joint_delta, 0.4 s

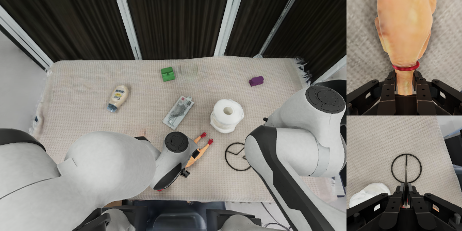R joints 1 -39 -8 -166 -6 127 67, 308 -284 227, 1 0 -100, -92 40 -1, 6. L joints -34 8 -11 -162 -5 166 -42, 241 5 22, -9 2 -100, -68 -73 4, 25. Camera 118 -14 888, 40 4 -92, 4 -100 -3

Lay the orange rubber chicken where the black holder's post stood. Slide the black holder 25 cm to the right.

R499493500502500490501554 L502497496504503492501538
